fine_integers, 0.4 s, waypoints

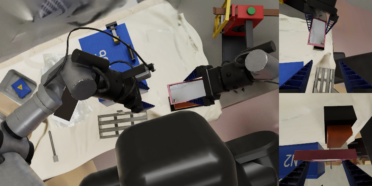R 243 -211 93, 8 64 -76, -99 12 0, 73. L 250 -65 195, -28 -68 -68, -94 5 34, 66. Camera 125 9 1110, 16 -5 -99, -30 -95 0
24320,-21110,9317,-16888,19064,6120,7285,25032,-6495,19473,17309,-15809,3432,6562

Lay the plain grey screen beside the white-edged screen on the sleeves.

24510,-21121,9282,-16776,19121,6173,3201,23126,-8508,17001,17515,-18255,4560,7999
